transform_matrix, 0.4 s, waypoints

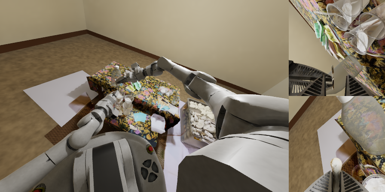R 676 -163 250, 41 66 -63, 25 -75 -61, 12. L 572 -124 233, 83 -48 -29, 14 67 -73, 34. Base. Head -26 48. Camera 45 -1 767, 59 -43 -68, -37 -90 24
right matrix: 0.877 0.253 0.409 0.676 -0.091 -0.748 0.657 -0.163 0.472 -0.614 -0.633 0.250; gripper: 0.012
left matrix: -0.540 0.137 0.830 0.572 -0.564 0.673 -0.478 -0.124 -0.624 -0.727 -0.286 0.233; gripper: 0.034
base: 0.000 0.000 0.000
head: -0.455 0.831

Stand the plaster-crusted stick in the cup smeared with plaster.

right matrix: 0.878 0.261 0.402 0.679 -0.091 -0.733 0.674 -0.155 0.471 -0.628 -0.620 0.249; gripper: 0.007
left matrix: -0.540 0.138 0.830 0.572 -0.564 0.673 -0.479 -0.124 -0.624 -0.727 -0.286 0.232; gripper: 0.036
